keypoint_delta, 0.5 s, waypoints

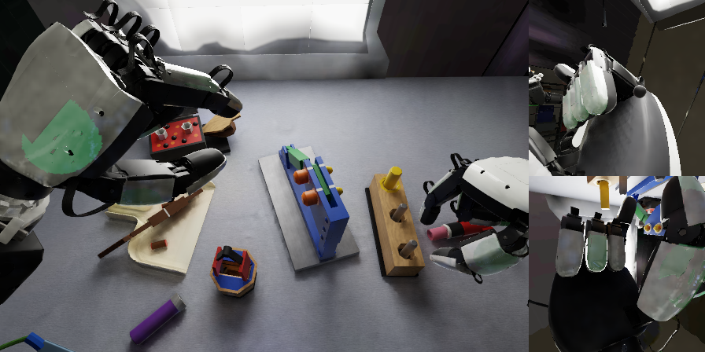R 207 395 172, -87 50 -1, 1 0 -100, 35, tips 47 102 70, 48 42 73, 23 73 8, 36 71 -7, 49 71 -22. L -48 210 193, 89 44 8, 37 -83 41, 34, tips 27 -103 76, 27 -42 79, 18 -73 13, 35 -70 1, 50 -70 -13. Camera 500, -3 82 57, 100 4 0

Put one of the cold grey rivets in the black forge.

R500500500500500506500500493t500499500i500500500 L521503509498420542541425515i500499500
